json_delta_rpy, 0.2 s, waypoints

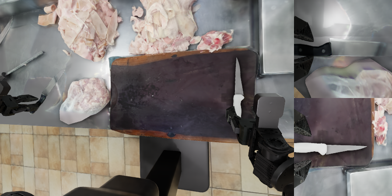R 252 -362 123, 37 -1 -93, -2 -100 0, 51. L 282 581 100, 7 -8 -99, -68 -73 1, 31. Camera 300 -219 750, -1 30 -95, -2 -95 -30

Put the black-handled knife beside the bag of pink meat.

{"right": {"position": {"x": -0.2, "y": -0.1, "z": -0.1}, "grip": 0.55}, "left": {"position": {"x": 5.3, "y": 29.8, "z": -8.2}, "rotation": {"roll": 0.0, "pitch": 0.0, "yaw": 0.5}, "grip": 0.00}}
